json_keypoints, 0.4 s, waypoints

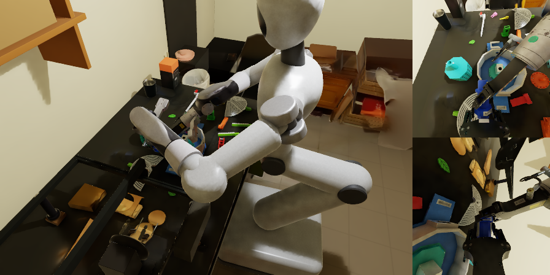R 490 120 124, 62 63 -47, 49 16 86, 44. L 492 147 120, 10 -41 -91, -99 -2 -10, 47. Camera 44 879 976, 21 -69 -69, -96 -29 0
{"right": {"points": [415.6, 44.5, 180.4, 474.1, 114.5, 96.1, 505.5, 125.0, 151.0]}, "left": {"points": [479.5, 195.8, 228.9, 458.7, 145.9, 116.7, 525.3, 147.2, 123.7]}}

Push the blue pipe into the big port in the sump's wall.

{"right": {"points": [384.6, 2.7, 217.4, 441.0, 71.7, 130.8, 474.2, 82.3, 184.6]}, "left": {"points": [480.4, 196.2, 229.7, 481.5, 146.8, 119.7, 504.8, 147.3, 122.2]}}
